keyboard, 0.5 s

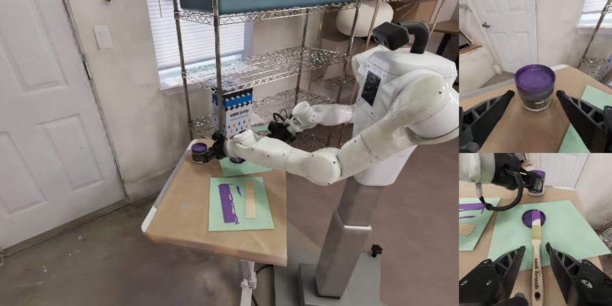R 138 627 989, -72 69 -3, -4 1 100, 39. L -108 622 962, -70 50 51, 59 0 81, 85. Camera 666, 0 54 84, 100 0 0

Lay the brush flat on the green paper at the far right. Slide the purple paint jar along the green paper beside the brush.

R> f13 w1 x1 L> a16 w12
